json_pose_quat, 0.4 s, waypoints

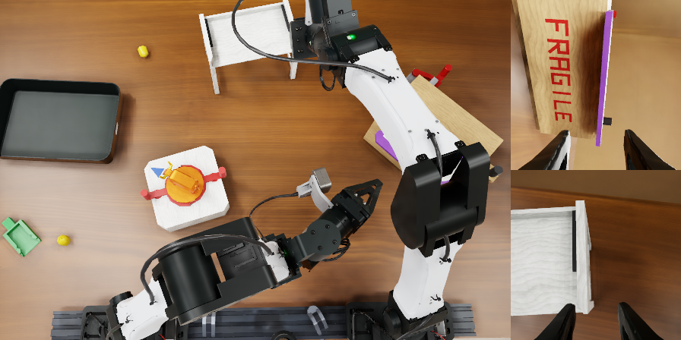R 537 -85 188, 66 12 -74, 16 -99 -2, 30. L 239 -202 112, 66 -74 -11, 11 -5 99, 37. Camera 29 22 903, 30 0 -95, -1 -100 0
{"right": {"position": [0.537, -0.085, 0.188], "rotation": [0.038, -0.929, -0.070, -0.360], "gripper": 0.030}, "left": {"position": [0.239, -0.202, 0.112], "rotation": [0.630, 0.689, 0.281, 0.222], "gripper": 0.037}}

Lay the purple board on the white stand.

{"right": {"position": [0.547, -0.071, 0.190], "rotation": [0.043, -0.919, -0.092, -0.381]}, "left": {"position": [0.240, -0.222, 0.110], "rotation": [0.648, 0.664, 0.268, 0.258], "gripper": 0.036}}
